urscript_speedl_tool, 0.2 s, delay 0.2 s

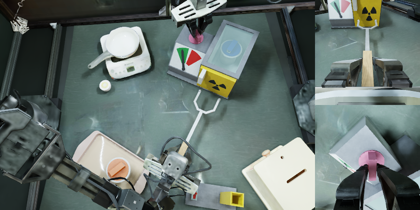R 81 601 466, 0 100 0, 92 0 39, 12. L 30 679 125, 42 44 79, 88 2 -47, 18. Camera 732, -6 93 36, 100 7 0

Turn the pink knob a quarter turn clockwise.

speedl(in_tool([-0.003, -0.003, -0.001, 0.00, -0.01, 1.50]), a=5) # right
rq_move(227) # right
speedl(in_tool([0.000, 0.000, 0.000, 0.00, 0.00, 0.00]), a=5) # left
rq_move(239) # left
